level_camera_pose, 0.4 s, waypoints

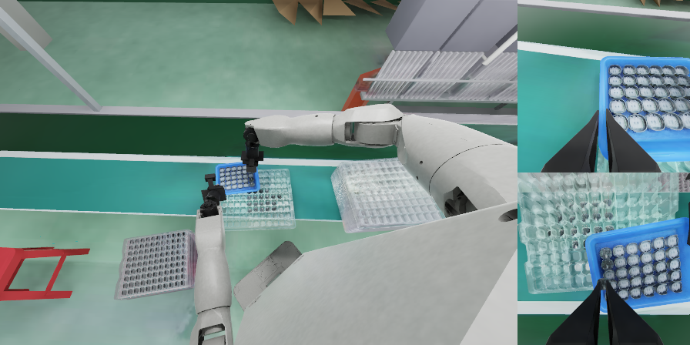R -34 792 410, -1 94 -34, -100 0 3, 8. L -214 838 341, -9 64 76, 99 -1 12, 11. Base. Head -38 63. Camera 900, -1 90 45, 100 1 0
R491698352499594466400500503008 L447709335491564576599499512011 B500500500 E500500

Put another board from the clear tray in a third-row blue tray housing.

R488700355499594465400500503000 L446709335491564576599499512003
